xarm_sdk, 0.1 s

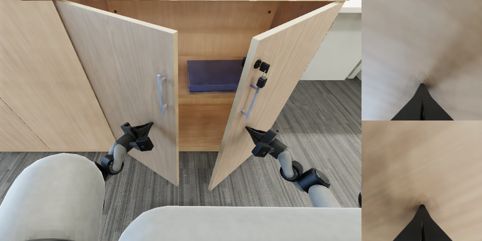R 492 -187 -372, 77 64 1, 29 -36 89, 0. L 507 179 -370, 77 -63 0, -29 -36 -89, 0. Base. Camera 67 61 135, 67 0 -74, 1 -100 0
right.set_servo_cartesian([491.5, -187.4, -371.7, 89.1, -27.6, 130.2])
right.set_gripper_position(0)
left.set_servo_cartesian([506.8, 178.6, -369.9, -90.2, -27.5, -129.1])
left.set_gripper_position(0)
base.move(0.0, 0.0, 0.0)

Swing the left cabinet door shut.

right.set_servo_cartesian([531.4, -164.0, -371.6, 90.0, -28.6, 128.3])
left.set_servo_cartesian([544.5, 159.3, -369.2, -90.8, -28.1, -127.2])
